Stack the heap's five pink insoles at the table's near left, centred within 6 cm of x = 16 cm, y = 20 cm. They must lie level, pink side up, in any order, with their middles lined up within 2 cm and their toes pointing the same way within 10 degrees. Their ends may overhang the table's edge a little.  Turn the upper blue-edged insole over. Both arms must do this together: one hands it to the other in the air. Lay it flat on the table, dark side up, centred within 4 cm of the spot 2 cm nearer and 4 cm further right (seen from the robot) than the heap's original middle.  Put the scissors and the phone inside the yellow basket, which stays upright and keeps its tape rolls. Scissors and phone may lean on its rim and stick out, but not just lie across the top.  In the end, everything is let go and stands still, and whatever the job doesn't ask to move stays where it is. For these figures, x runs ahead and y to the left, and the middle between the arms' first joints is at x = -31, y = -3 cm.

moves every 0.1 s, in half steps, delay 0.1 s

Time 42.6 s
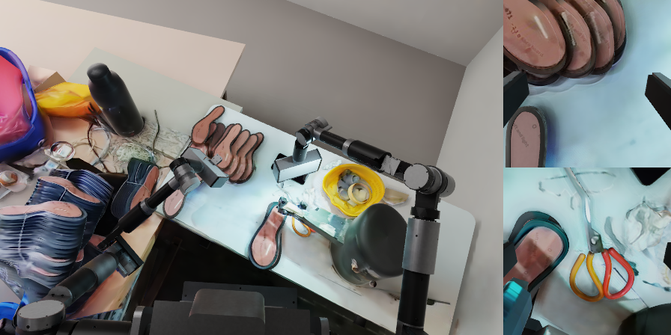C567 R545807366504599490595500531082e599683323 L479802377534588532570500429064e396782303

hold
hold
hold
R502518498500500500460
R502536496500498500460
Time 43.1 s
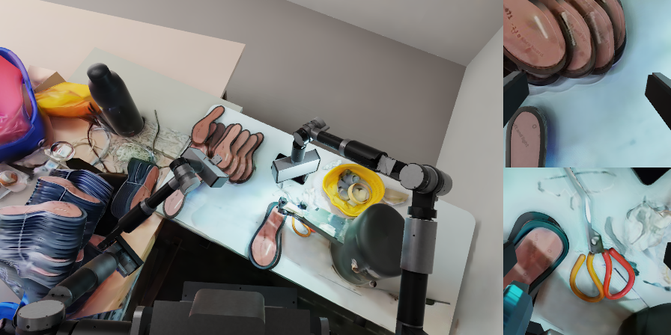C567 R544807366503600491595500531056e596684324 L479802377534588532570500429064e396782303

R501568490500498500475
R503592486500498500486e462532508
R503598480498498500495e440524506
R507594482
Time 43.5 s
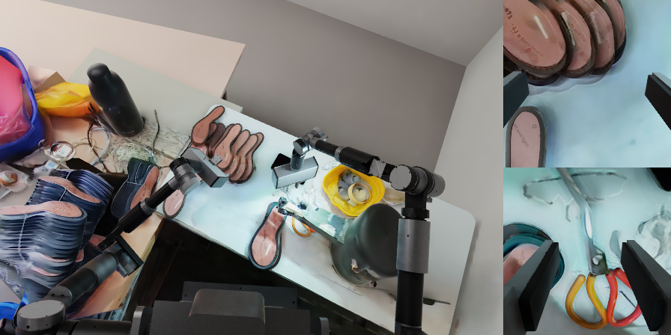C567 R545824364503600491595500532033e591689325 L479802377534588532570500429064e396782303

R507572488
R505546490
R504532494
R504524496
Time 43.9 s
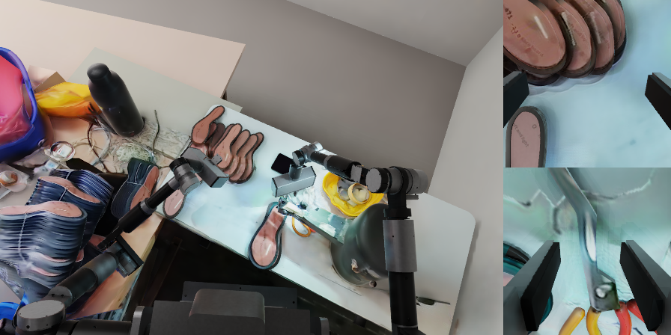C567 R546836362503599490595500532032e580692325 L479802377534588532570500429064e396782303

R502512498
hold
hold
hold
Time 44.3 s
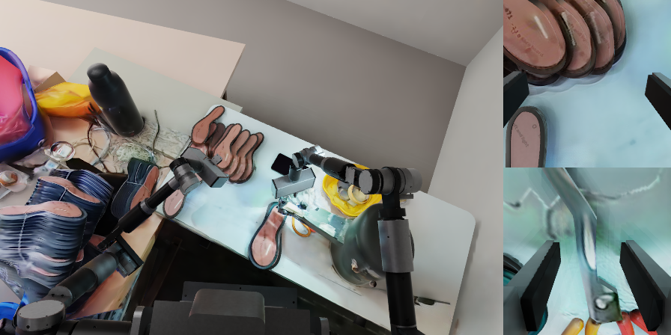C567 R546838362503599490595500532032e577693325 L479802377534588532570500429064e396782303

R500504500
R500508500
R500504500
hold
hold
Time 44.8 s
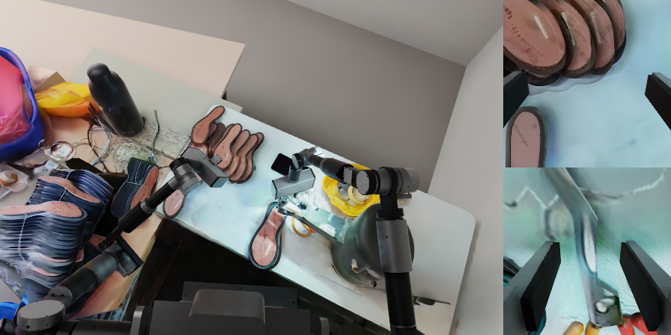C567 R546839362503599490595500532032e575693325 L479802377534588532570500429064e396782303

hold
R500500500500498500467
R500500500500498500467
R500500500500500500477
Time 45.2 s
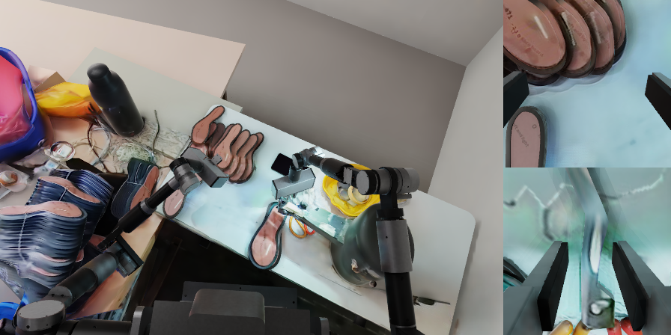C567 R546839362504599490595500533022e575693325 L479802377534588532570500429064e396782303

R500500500500500500479
R500500500500500500479
R500500500500500500479
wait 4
R502482502500504500490
R506462502498508498490
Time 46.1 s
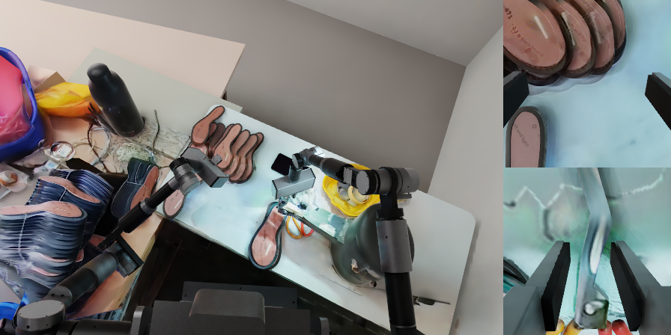C567 R546838362504599490595500532022e576691324 L479802377534588532570500429064e396782303

R513448509500522498490
R517444517504536498490
R521454521510548497490
R521468521516556497490
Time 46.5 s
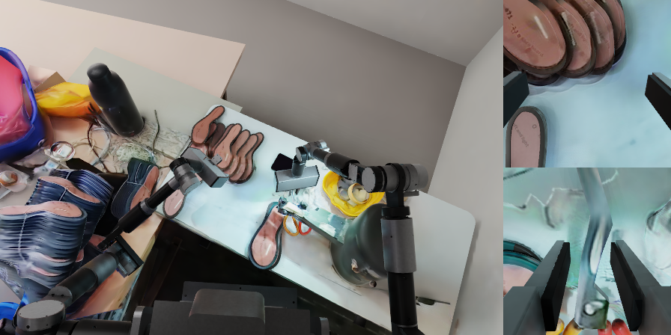C567 R548827364503600492600498506022e575682323 L479802377534588532570500429064e396782303

R523472521516558495490e475454483
R525474521514558495490e469460484
R527476520514556495490
R527476520514558495490
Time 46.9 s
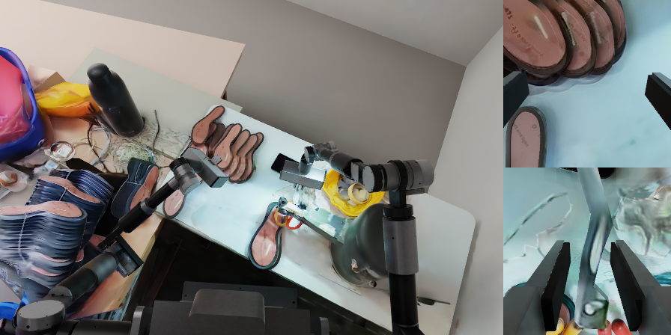C567 R554822369504600502592497461022e571674319 L479802377534588532570500429064e396782303

R527474518516558495490
R529474516516556495490
R551462519514552491490e473468480
R574446526515548485490e473466478
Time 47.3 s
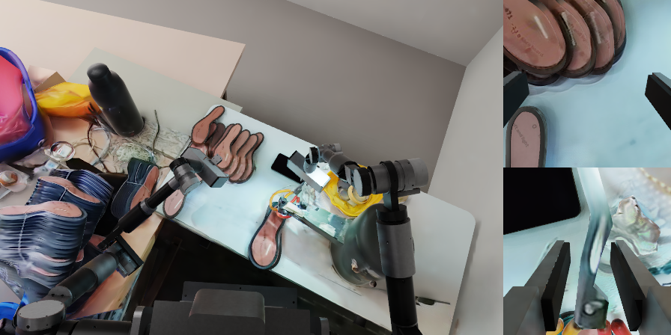C567 R562816372511599510567500425022e564667315 L479802377534588532570500429064e396782303

R591438521515544483490
R605436516515542481490
R609438508505524490490
R608440502496506498490e578452499
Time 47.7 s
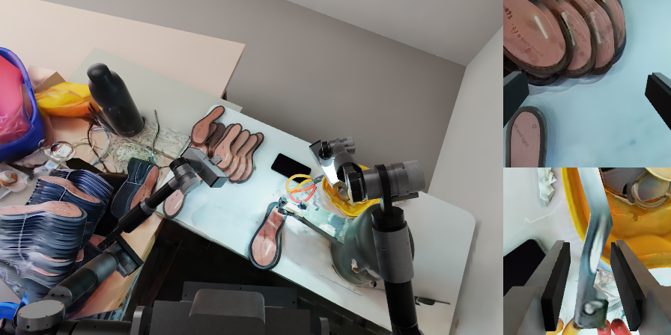C567 R583803375525596513544501410022e563660311 L479802377534588532570500429064e396782303

R612442497496504500490
R614446495496502500490
R602452494494502500490
R592456495
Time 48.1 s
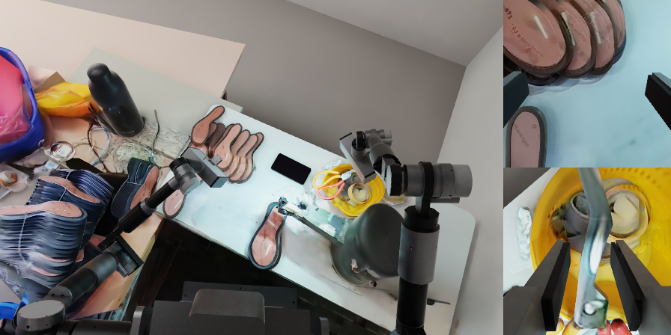C567 R607792374526596508543496410021e577651310 L479802377534588532570500429064e396782303

R568466498498502500490
R546478497
R520490499
R504498500
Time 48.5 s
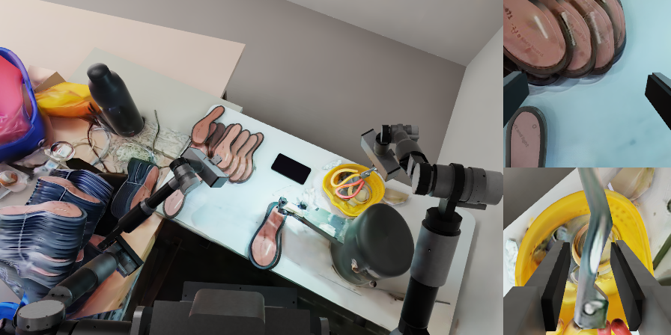C567 R617786373526596507542495409021e585648309 L479802377534588532570500429064e396782303

R500500500e510500501
Re510500501
hold
hold
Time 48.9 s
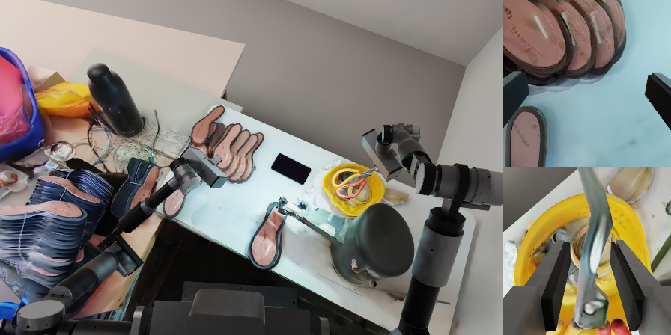C567 R617786373526596507542495409021e587648309 L479802377534588532570500429064e396782303

hold
hold
R508518502
R514536503498502500490
R526566502498506500490
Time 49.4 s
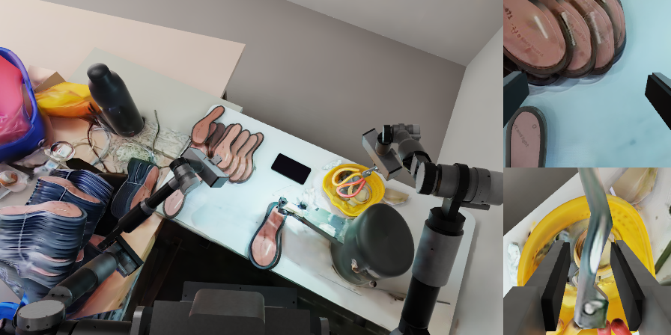C567 R618790374526596507542495409021e588651311 L479802377534588532570500429064e396782303

R534592504500508500490
R528598500500506500490
R522600499
R512576495
